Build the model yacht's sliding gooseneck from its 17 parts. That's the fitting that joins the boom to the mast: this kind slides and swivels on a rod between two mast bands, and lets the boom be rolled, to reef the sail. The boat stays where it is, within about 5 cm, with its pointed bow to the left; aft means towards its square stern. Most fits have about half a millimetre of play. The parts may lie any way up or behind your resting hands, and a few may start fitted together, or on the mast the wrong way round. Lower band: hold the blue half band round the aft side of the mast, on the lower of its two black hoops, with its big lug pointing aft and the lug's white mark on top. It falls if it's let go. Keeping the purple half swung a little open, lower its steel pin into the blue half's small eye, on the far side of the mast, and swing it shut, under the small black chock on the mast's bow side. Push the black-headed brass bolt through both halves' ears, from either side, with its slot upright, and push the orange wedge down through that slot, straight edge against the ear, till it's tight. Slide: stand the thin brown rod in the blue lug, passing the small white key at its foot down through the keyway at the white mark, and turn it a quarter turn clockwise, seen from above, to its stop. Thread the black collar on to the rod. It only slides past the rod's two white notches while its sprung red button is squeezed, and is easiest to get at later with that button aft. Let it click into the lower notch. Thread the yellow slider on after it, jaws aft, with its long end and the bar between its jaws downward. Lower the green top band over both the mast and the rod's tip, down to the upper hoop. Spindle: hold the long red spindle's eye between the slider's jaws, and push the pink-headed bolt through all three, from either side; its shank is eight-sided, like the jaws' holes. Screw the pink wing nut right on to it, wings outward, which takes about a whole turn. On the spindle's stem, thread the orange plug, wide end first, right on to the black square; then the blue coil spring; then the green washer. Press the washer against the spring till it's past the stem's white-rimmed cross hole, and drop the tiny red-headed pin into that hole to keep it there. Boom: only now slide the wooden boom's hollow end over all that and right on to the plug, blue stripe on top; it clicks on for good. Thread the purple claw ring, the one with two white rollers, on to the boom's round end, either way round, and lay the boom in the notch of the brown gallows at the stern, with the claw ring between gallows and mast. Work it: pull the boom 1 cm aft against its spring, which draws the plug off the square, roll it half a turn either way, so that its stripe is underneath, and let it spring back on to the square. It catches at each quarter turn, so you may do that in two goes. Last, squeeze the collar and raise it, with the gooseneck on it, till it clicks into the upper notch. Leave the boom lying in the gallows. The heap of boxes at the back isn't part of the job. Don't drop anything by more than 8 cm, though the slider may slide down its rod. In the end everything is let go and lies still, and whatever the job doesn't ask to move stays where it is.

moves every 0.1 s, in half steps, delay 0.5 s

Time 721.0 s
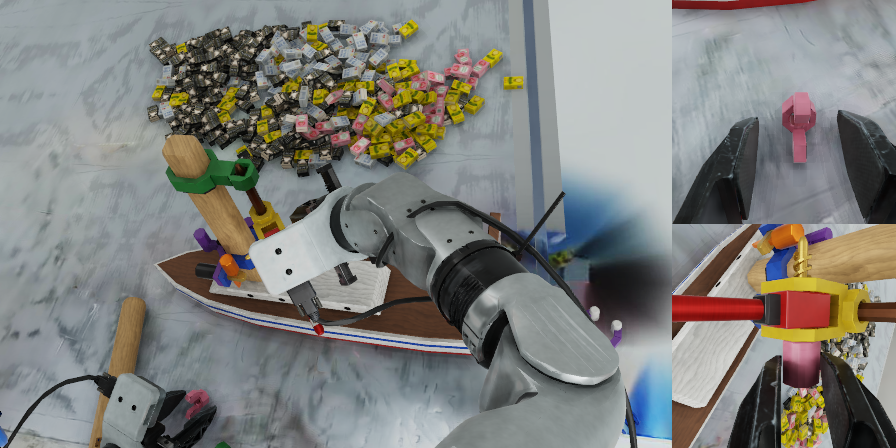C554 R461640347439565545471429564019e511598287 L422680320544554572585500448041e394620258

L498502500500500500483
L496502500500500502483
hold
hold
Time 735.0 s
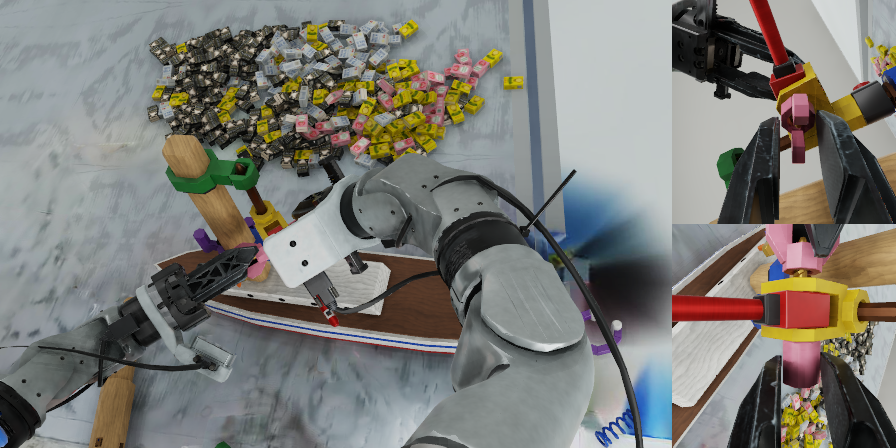C554 R461640348434565538464429560019e507595291 L452638341586501550474586544017e395616280

L502504498
L502504498
L502504498
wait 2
L502502500500500500533
L502502500500500500533
L500500500500498500526
L495496505502496500507
L495494505
L495492507
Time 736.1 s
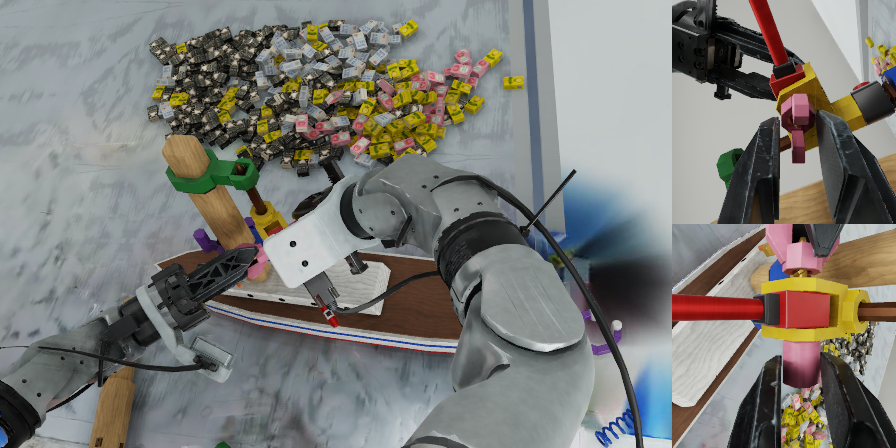C554 R461640348434565537464429560019e507595291 L453638341587501550474586544020e395616280

L495492505
L495492505
L495492507
L495494507
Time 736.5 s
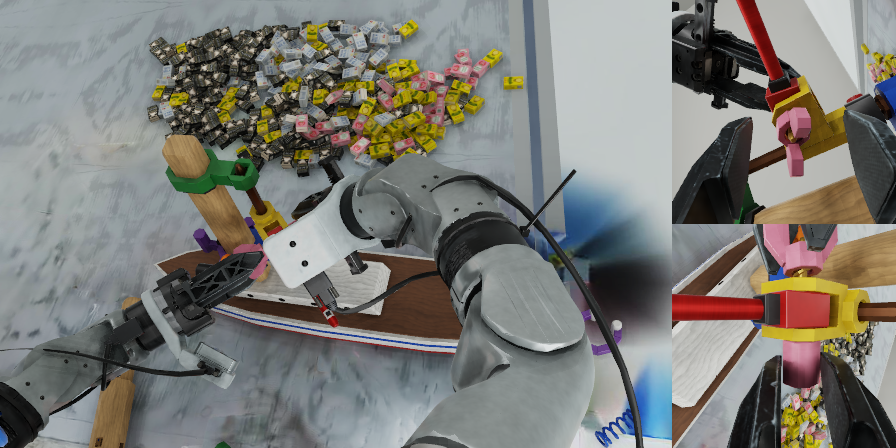C554 R461640348434565537464429560019e507595291 L453639340587503549473586543048e395616280

L495494507
L495494507
L495492507
L495492507
L495494505
L495494505
L495494505
L495494505
L495494505
L496494504
L496496502
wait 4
L500498500461500476500
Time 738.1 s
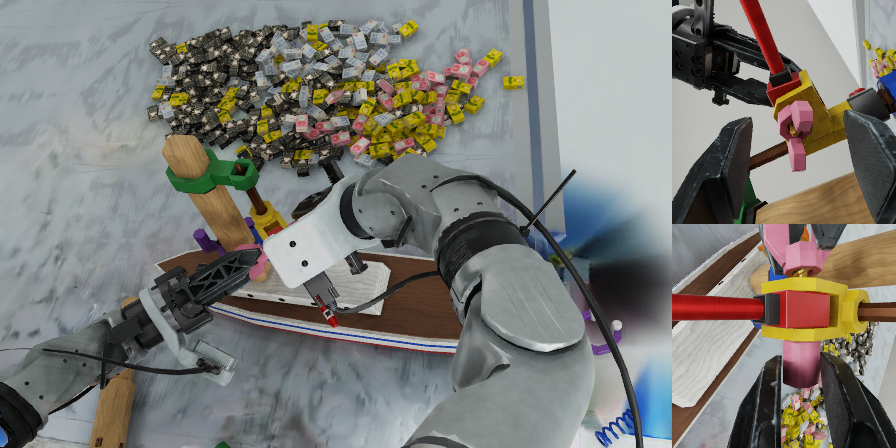C554 R461640348434565537464429560019e507595291 L453639341587502550473586544048e395616280

L502500500420500453500
L502502500392502438500
L504500498385502433500
L504498496385502431500
L503494494385500431500
L502490498387500431500
L500486500389498429500
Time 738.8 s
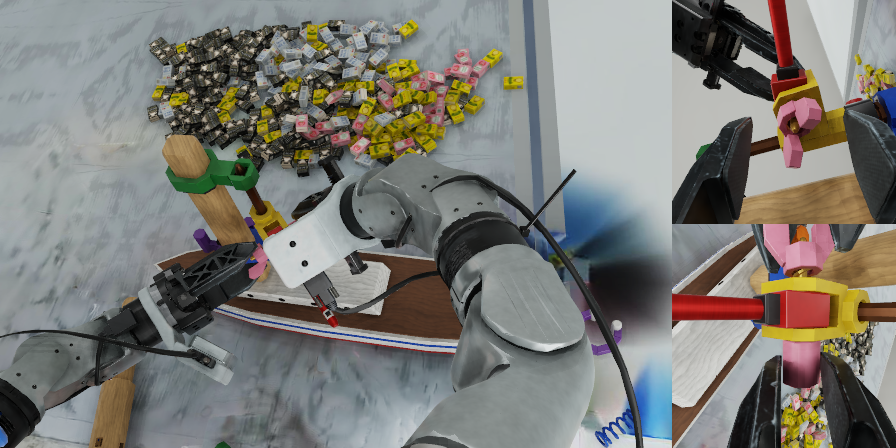C554 R461640348434565537464429560019e507595291 L453638341586502550486597519048e395616281

L496488502389498429500
L498492500387498431500
L506488497387502429500
L511490495385504429500
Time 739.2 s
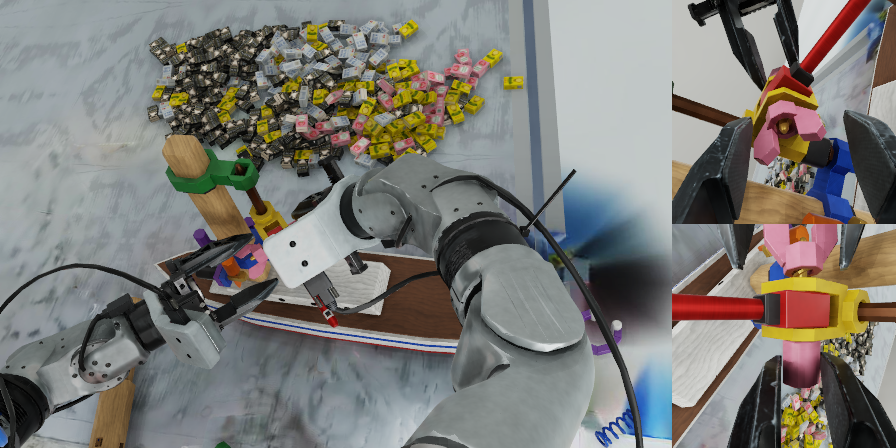C554 R461640348434565537464429560019e507595291 L454640340587505550523585453048e399617283

L511492495385504431500
L509494495385504431500
L509494493385504431500
L507496493385504431500
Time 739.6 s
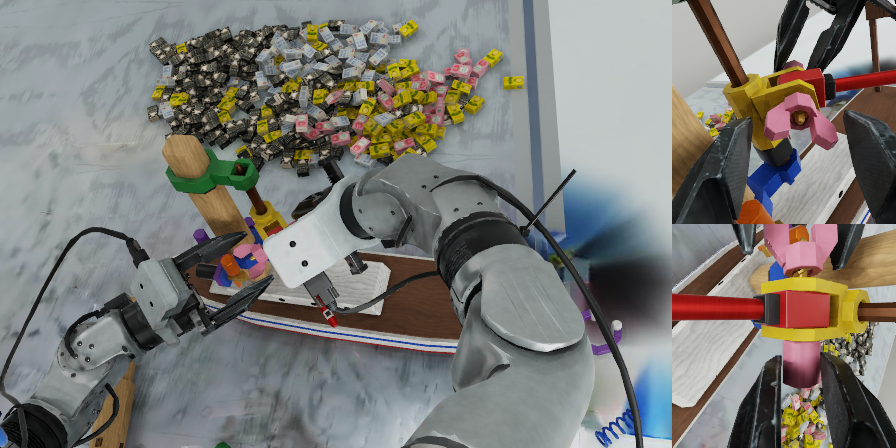C554 R461640348434565537464429560019e507595291 L452639341586502551549524416048e401620278

L507494495426504454500
L506492497465504478500
L502500500491502495500
hold
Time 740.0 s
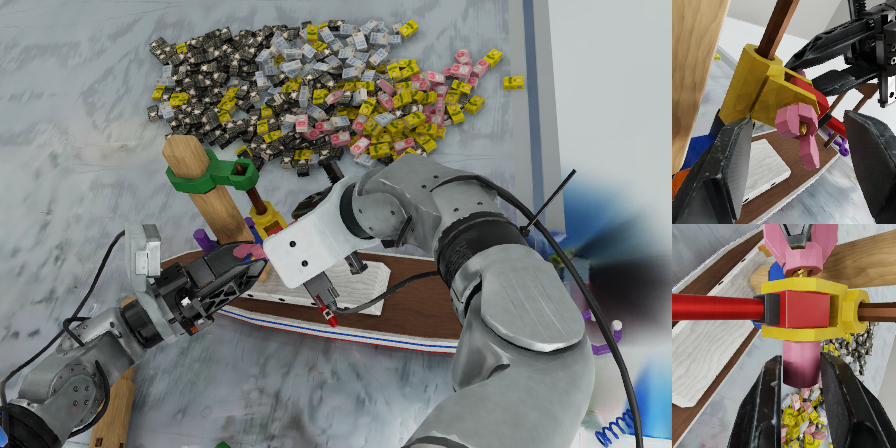C554 R461640348434565537464429560019e507595291 L453638341586502551544447427048e399620276

hold
hold
hold
hold
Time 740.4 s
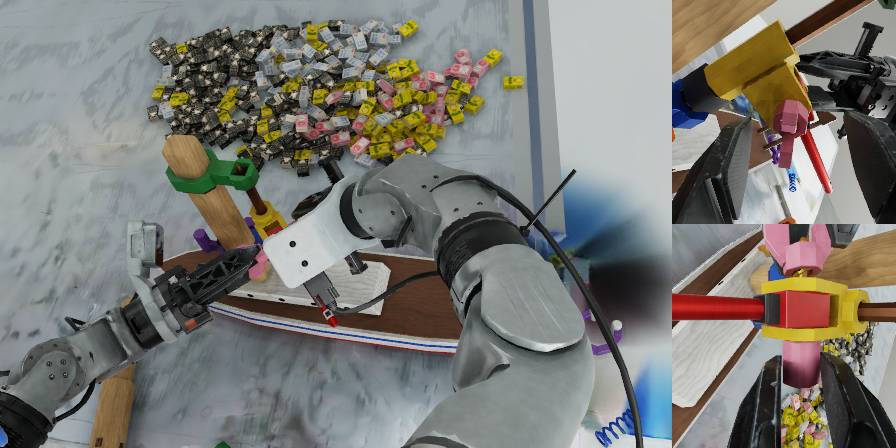C554 R461640348434565537464429560019e507595291 L453638340587501549526414456048e398619277

hold
hold
L500502500511502493500
L500504500522504485500
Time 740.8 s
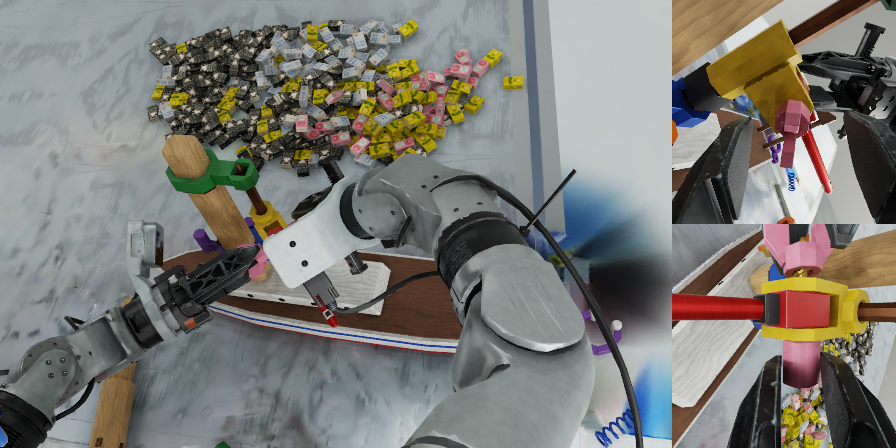C554 R461640348434565537464429560019e507595291 L453638340587501549526414456048e398619277

L498510500523504489500
L496512498514502496500
L496510496
L500506498
L502504498
hold
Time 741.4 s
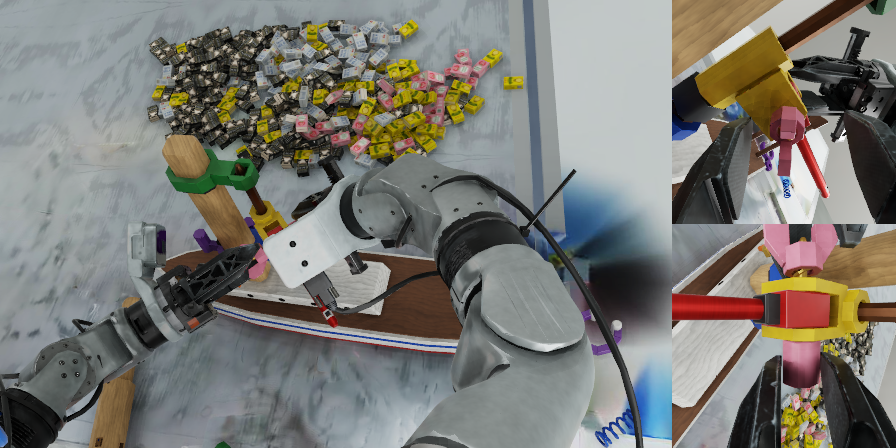C554 R461640348434565537464429560019e507595291 L454637341587491548519416450048e400620279

hold
hold
L502502498
L502502498500502502460
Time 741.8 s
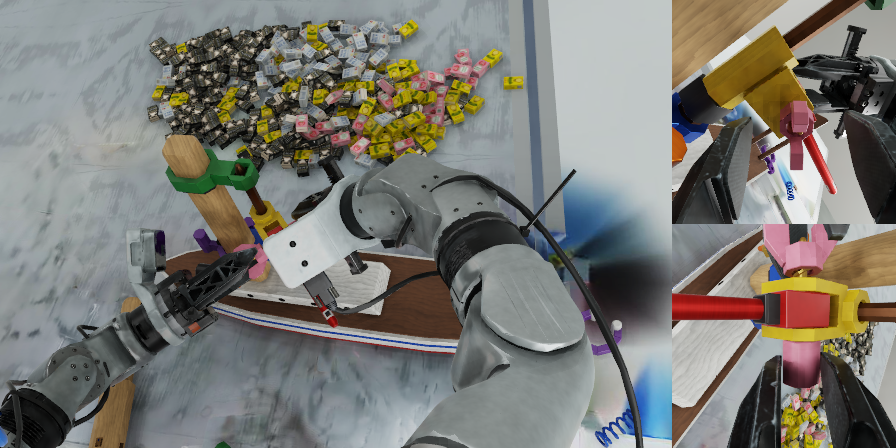C554 R461640348434565537464429560019e507595291 L453638341587488547518417447048e402620280

L500502498500500502460
L500502500500500502464
L500500500500500502483
L500500500500500502483
L500500500500500502483
hold
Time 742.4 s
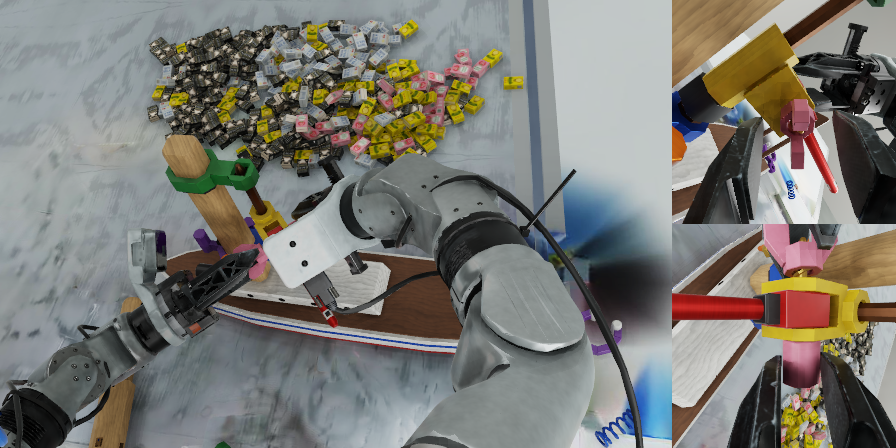C554 R461640348434565537464429560019e507595291 L453638341588489547518418446027e402620280

hold
hold
hold
L500500500493498511490
